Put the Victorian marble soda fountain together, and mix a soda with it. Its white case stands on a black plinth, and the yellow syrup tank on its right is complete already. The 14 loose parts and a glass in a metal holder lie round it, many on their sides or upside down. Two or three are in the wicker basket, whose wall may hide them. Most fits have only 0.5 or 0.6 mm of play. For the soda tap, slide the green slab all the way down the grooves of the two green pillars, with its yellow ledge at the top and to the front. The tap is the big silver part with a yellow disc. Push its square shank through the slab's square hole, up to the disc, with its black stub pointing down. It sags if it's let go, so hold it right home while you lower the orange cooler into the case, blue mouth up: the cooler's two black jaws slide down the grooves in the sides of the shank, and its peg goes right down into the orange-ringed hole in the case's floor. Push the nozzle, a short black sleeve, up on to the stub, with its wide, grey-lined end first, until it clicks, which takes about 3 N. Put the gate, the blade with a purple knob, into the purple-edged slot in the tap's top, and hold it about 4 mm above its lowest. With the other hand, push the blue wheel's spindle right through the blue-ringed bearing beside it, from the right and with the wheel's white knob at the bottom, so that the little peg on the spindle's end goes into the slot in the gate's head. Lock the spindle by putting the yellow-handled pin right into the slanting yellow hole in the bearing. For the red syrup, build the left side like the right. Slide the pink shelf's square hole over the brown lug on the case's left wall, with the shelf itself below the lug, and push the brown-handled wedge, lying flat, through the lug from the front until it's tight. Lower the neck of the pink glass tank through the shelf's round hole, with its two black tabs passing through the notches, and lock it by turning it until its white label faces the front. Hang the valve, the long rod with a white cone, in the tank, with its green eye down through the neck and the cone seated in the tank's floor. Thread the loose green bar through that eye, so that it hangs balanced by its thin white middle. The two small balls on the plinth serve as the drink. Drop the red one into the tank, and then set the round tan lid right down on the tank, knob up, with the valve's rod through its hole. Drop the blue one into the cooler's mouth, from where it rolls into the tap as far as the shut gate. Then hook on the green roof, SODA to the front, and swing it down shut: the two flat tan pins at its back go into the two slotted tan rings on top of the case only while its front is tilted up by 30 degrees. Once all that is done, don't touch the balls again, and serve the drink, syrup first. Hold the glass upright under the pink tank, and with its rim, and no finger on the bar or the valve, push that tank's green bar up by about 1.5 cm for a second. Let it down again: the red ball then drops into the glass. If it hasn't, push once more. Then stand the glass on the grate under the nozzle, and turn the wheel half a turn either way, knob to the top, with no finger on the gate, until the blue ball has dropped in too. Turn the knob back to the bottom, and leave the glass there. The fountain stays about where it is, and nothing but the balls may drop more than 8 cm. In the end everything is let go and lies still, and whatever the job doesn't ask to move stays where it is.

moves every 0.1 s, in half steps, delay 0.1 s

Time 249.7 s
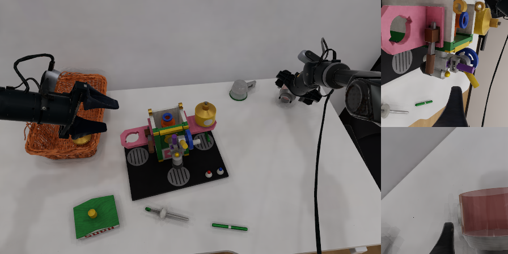C553 R582667411506584553585524452072 L456618344579554528551416519065

R499516506
R499514508
R499512510
R499514510
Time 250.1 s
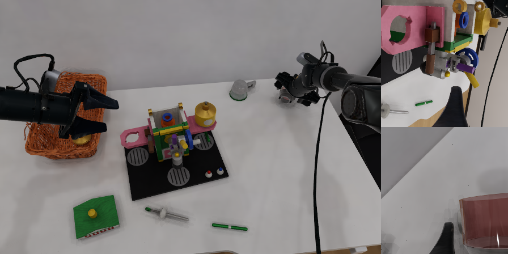C553 R582670412505585553584525452072 L456618344579554528551416519065

R499512508
R499512506
R500510504
R498506504
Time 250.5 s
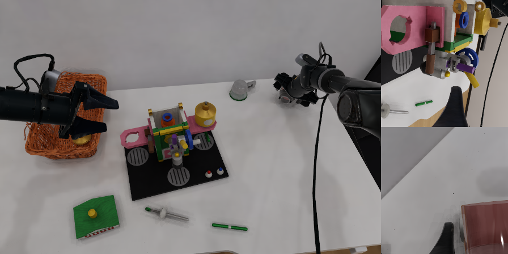C553 R582672414505585553584525452072 L456618344579554528551416519065

hold
hold
hold
hold
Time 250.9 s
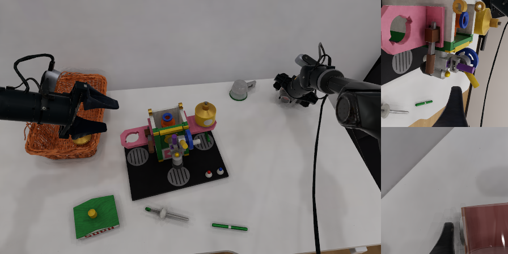C553 R582673414505585553584524452072 L456618344579554528551416519065

R498500500500500502460
R500500500500500502460
R500496498500500502460
R500490498500500500460
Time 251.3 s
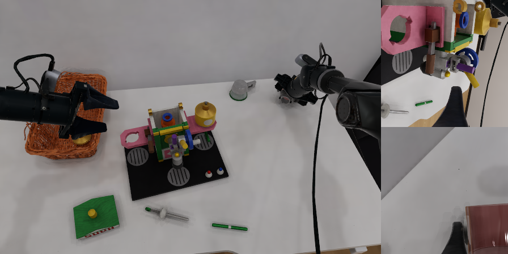C553 R582673414505585553584525452058 L456618344579554528551416519065

R500466498500500500460
R500442498
R500418500
R499396506
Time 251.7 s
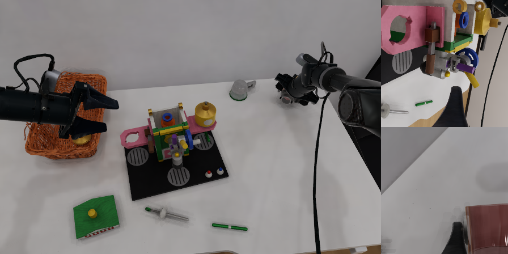C553 R582670413504586551584524452058 L456618344579554528551416519065

R501408506
R502428504
R502458502
R500480498
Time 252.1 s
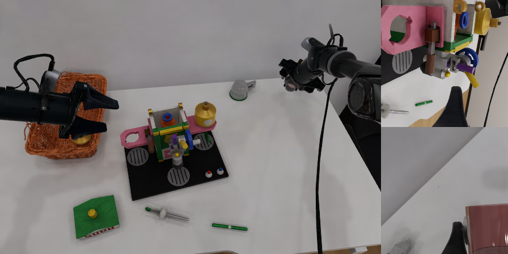C553 R582658414504585552584525452058 L456618344579554528551416519065

R500486500
R500486500
R502484504
R502482504
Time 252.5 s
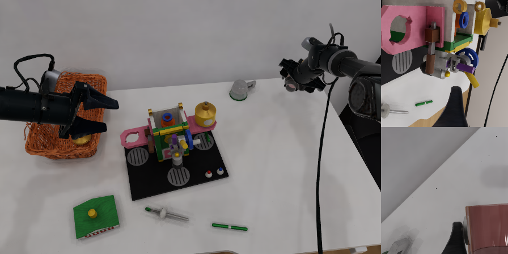C553 R582658413504586551584525452058 L456618344579554528551416519065

R502484504
R502488504
R500494502
hold
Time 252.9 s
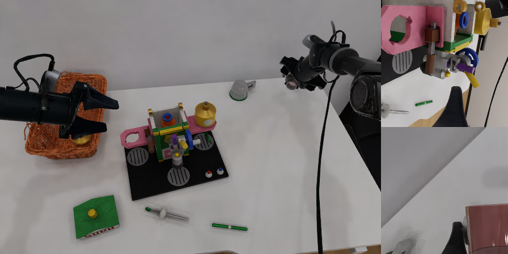C553 R582656414504585552584525452058 L456618344579554528551416519065

hold
hold
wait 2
R486486503505492494490 L513494495502504502500
R470474501509484491490 L527490491503508506500
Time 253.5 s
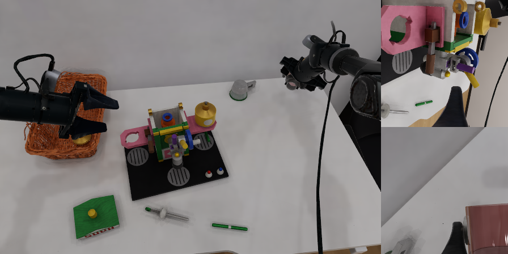C553 R582656413504585552584525452058 L456618344579554528551416519065

R432446495520466480490 L561474476509520511500
R399422490529448469490 L586458465514528516500
R372408477536436465490 L603444452520536518500
R361404468538432466490 L610436447524538521500
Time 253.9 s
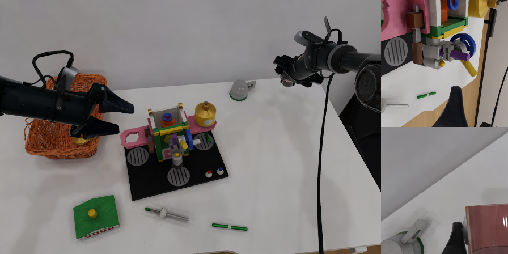C553 R573648411502579561593520470058 L467615339579558521558419509065

R364410452537434472490 L607432441526536519500
R365418440535436475490 L603430436526534517500
R371426424532436479490 L593430435529532515500
R374432417532436483490 L587430437529530513500
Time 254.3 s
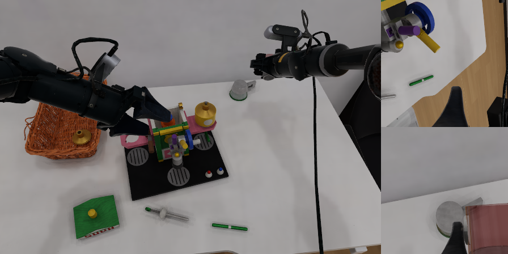C553 R552633403488567574599508509058 L485606328576564511565426484065

R375438405529438489490 L563444452523522508500
R380442395527440493490 L542456466518514504500
R385448386525442495490 L517472488512504501500
R390452378524442496490 L506482499508500501500
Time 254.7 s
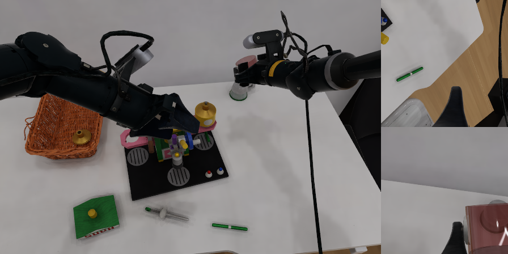C553 R534622388467556576591499541058 L496598319574567507565431467065

R399456371524444498490 L500488504
R405460366522444500490 L498490504
R414464358520446504490 L499490506
R421466353519446506490 L499488506
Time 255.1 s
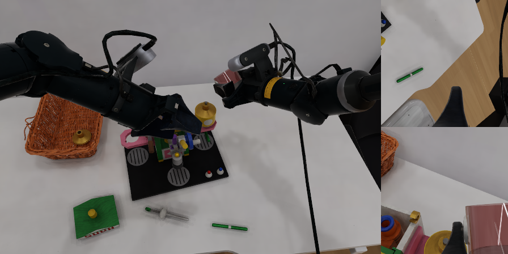C553 R518615367445548569575492566058 L496598319574567508565432466065

R429468348517446508490 L500490504
R438468345517448508490 L500492502
R448472346515450510490 L500496502
R456474345513452509490
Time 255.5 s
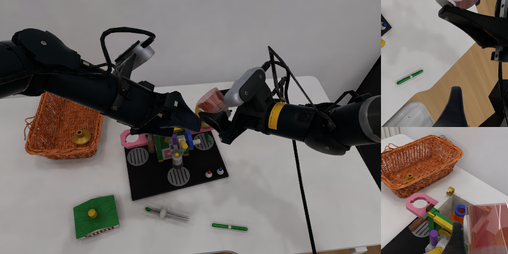C553 R508609343425539554554488583058 L496597320574567509565432466065

R469480376509462509490
R478486405507470507490
R485494448504482504490
R491498473502490502490
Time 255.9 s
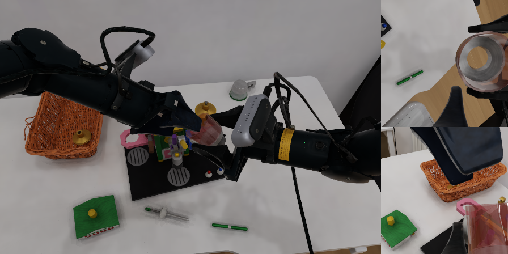C553 R504605324414533540538486592058 L496597320574567510565432466065

R493502487
R493502491
R493502493
R495504493
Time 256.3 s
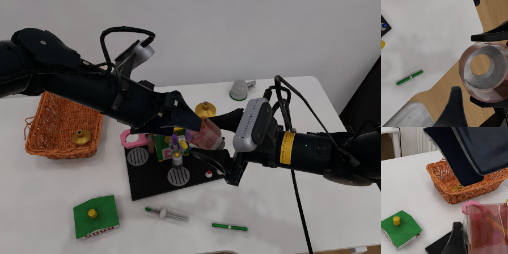C553 R503605323413532539536485592058 L496597320574567510565432466065

R496504496
R496504496
R498504498
R500506498
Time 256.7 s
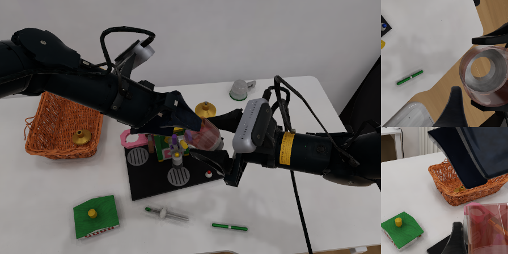C553 R503604322413531538535485592058 L496597320574567510565432466065

R500506500
hold
hold
hold
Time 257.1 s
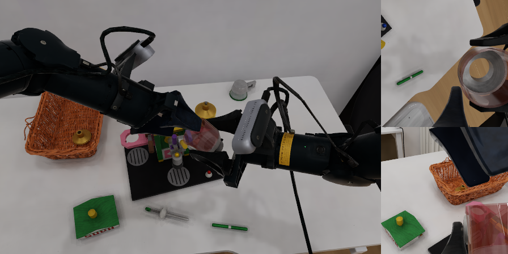C553 R502605322413531538535485593058 L496597320574567510565432466065

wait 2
L504504500
L508506501498500500500
L518514502496500498500
L524518502
L524522502
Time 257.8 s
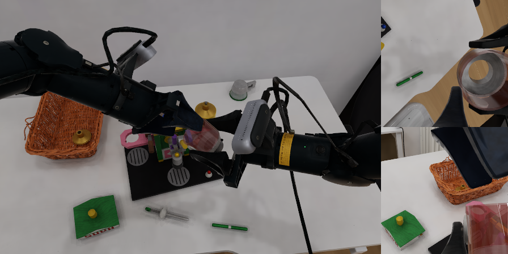C553 R502605322413532537535485593058 L497597320574566509565432466065

L518514502
L516512502
L516512502
L518514502
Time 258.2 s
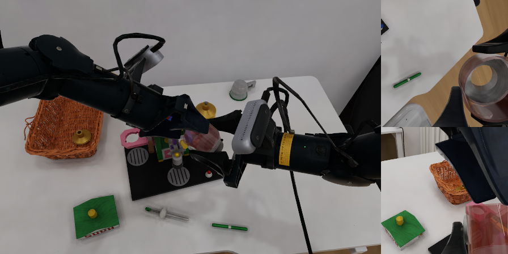C553 R502605322413532537535485593058 L500599320574566509565432467065

L518514502
L516514502
L514512501
L510508499
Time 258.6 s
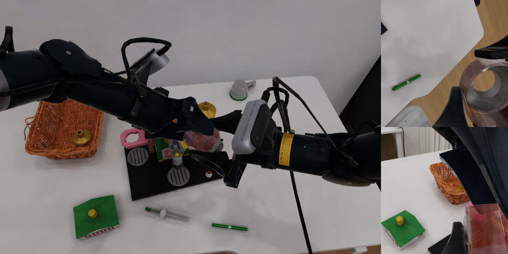C553 R502605322413532537535485593058 L502601321574566509565432467065

L508504499
L506504499
L504504498
L504504498
L504504498
L504504500
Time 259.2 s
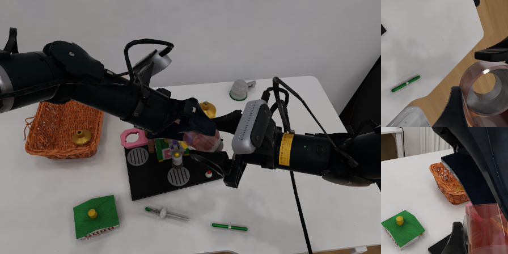C553 R502605322413532537534485593058 L502602321574566509565431467065

hold
hold
hold
hold
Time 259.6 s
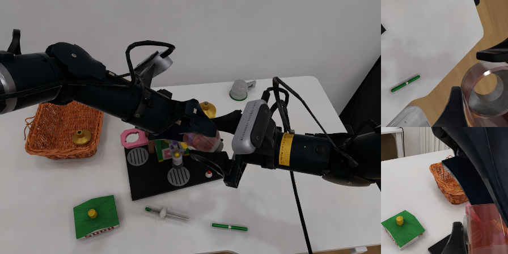C553 R502605322413532537534485593058 L503602321575566509565431467065

L500498500500498500460
L500500500500498500460
L500500498500500500460
L500500498500500500460
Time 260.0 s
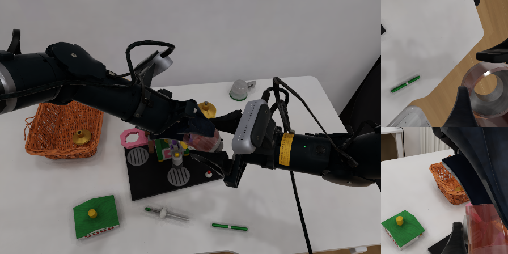C553 R502605322413532537535485593058 L503602321575566509565431467056

L500500498500500500460
hold
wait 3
R500500498500500500514
R500500498500500500510
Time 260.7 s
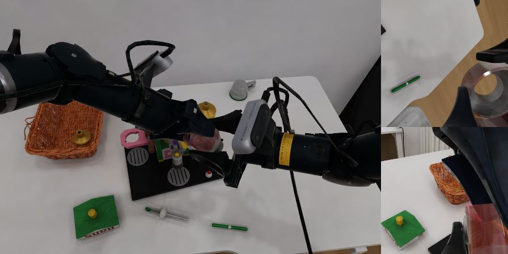C553 R502605322413532538535485593059 L503602321575566509565431467056

R508496497500500500507
R517496496
R525494491
R527492489
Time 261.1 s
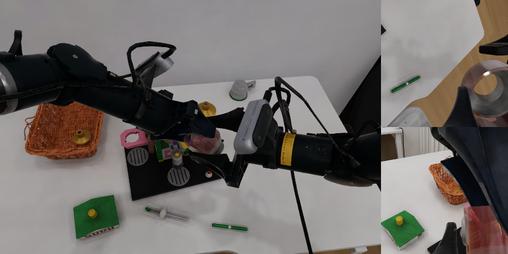C553 R503605322413531538535485593068 L503602321574566509565432467056

R526490487
R521492488
R521494490 L498498502
R519494490
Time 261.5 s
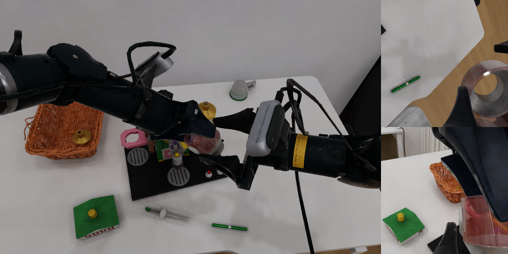C553 R507603320413531537534484593068 L503602321574566509565432467056

R519494490
R517494490
R513496493
R509498495
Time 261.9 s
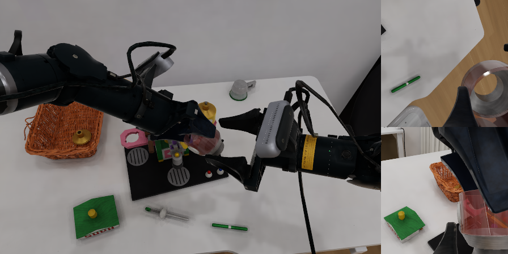C553 R509602319413531537534484593068 L503602321574566509565432467056

R504500496
R504500496
R504500496
R504500498
hold
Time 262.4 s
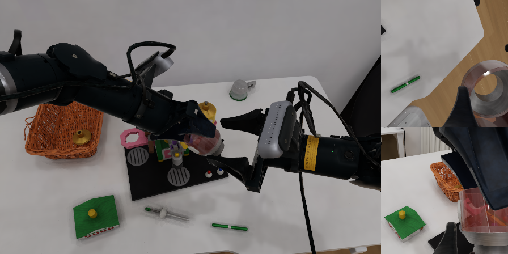C553 R510602319413531537534485593068 L503602321574566509565432467056

hold
hold
hold
L489504511504498504490
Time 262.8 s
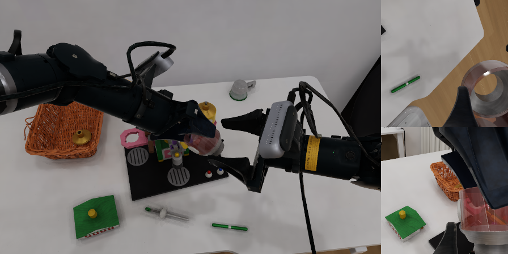C553 R510602319413531537534485593068 L503602321574566509565432467056

L478510522507498509490
L449522549516498522490
L424532573525498535490
L400540588526498545490
L386548593525496553490
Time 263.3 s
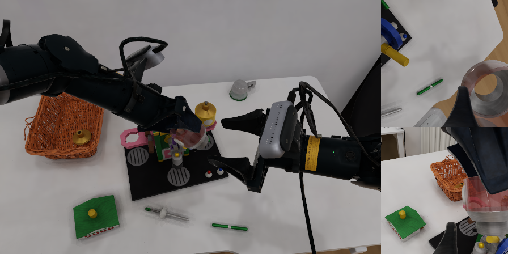C553 R510602319413531537534485593068 L495605327567573515572443461056

L382558588520496556490
L383566584516496558490
L391582581510496557490
L401594578506496557490
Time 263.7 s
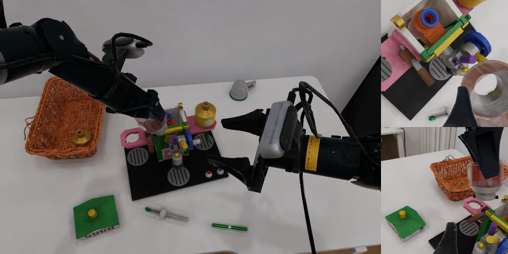C553 R510602319413531537534485593068 L476613341542587524585471457056

L418606570503498553490
L433612563501500546490
L455590548500502534490
L470566537502502524490
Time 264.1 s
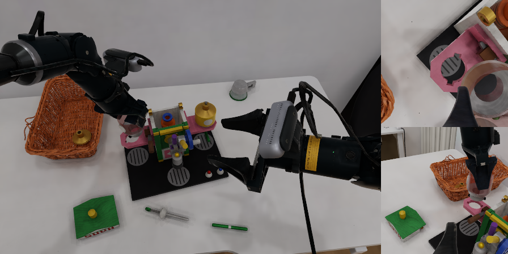C553 R510602319413531537534485593068 L463630350517596524590495457056

L485534525505502513490
L496514518505500507490
L501504514
L503504512
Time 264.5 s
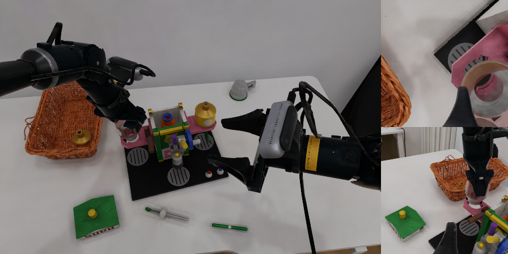C553 R510602319413531537534485593068 L460636353510597523590501456056

L503504512
L503504510
L503502508
L504502504
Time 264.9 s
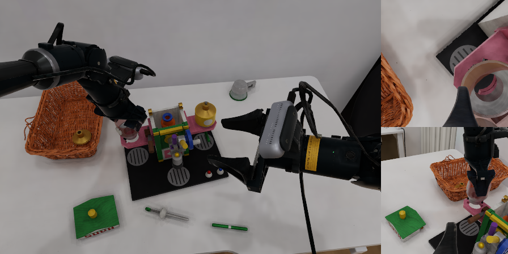C553 R510602319413531537534485593068 L460636354509597524590502457056

hold
hold
hold
hold
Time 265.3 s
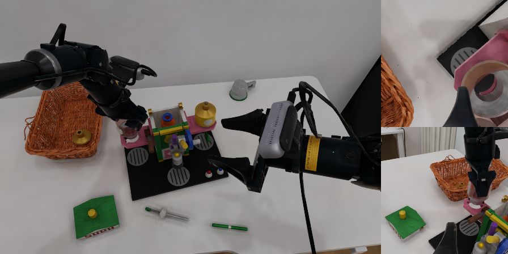C553 R510602319413531537534485593068 L460636354509596525590503456056

hold
L500504500500494498490
L500510498500488498490
L500512498500490498490
L499514494
L497516492
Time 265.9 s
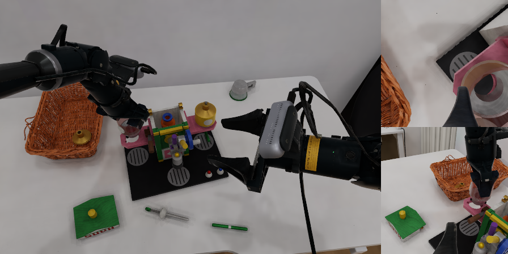C553 R510602319413531537534485593068 L461637355509596527592502461056

L497516492
L497516492
L497516492
L497516490
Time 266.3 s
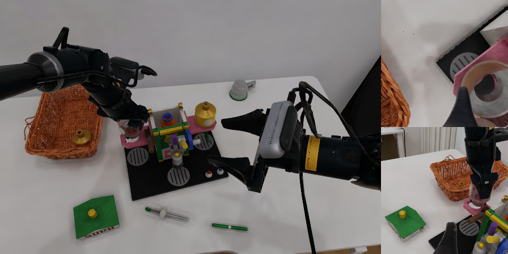C553 R510602319413531537534485593068 L461638355509596527592502461056

L495516489
L497514492
L497512492
L497508492
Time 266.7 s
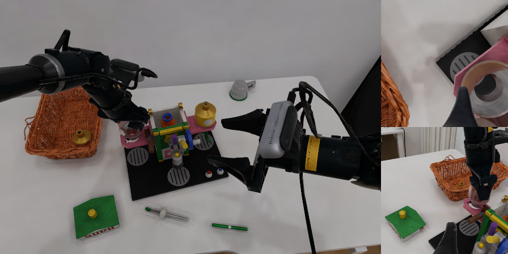C553 R510602319413531537534485593068 L461639355509596527592502461056

L497506492
L497506492
L497508492
L497506492
L497506494
L497506494
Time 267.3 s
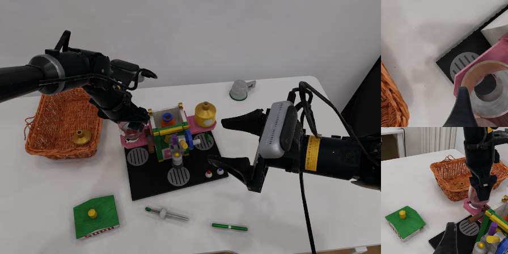C553 R510602319413531537534485593068 L461639355509596527592502461056

L497506494
L497506494
L497506494
L497504494
L497504494
L496504496
L498504496
L498504496
L498504498
L498504498
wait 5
L500496498
L502490500498500502490
L500486498
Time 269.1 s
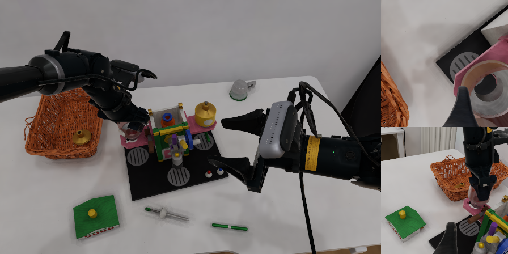C553 R510602319413531537534485593068 L461639355509596527592502461056

L500480496
L502480502
L504480504
L504480504
